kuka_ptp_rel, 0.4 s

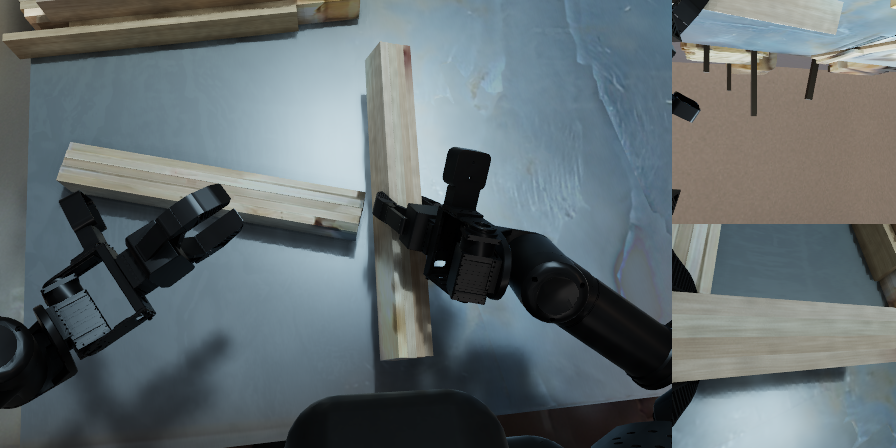R joints -15 -44 34 -132 -106 25 -69, 417 -102 106, 60 24 -76, -8 -93 -36, 54. L joints 98 89 76 -133 156 14 -19, 387 114 298, 50 -87 0, 0 0 100, 94. Camera 145 28 1012, 26 -3 -96, -12 -99 0

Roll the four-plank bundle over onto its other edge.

R: PTP_REL {A1 -2.56, A2 0.63, A3 3.22, A4 1.92, A5 2.00, A6 3.07, A7 -5.55}
R: GRIP(12.6)
L: GRIP(94.0)
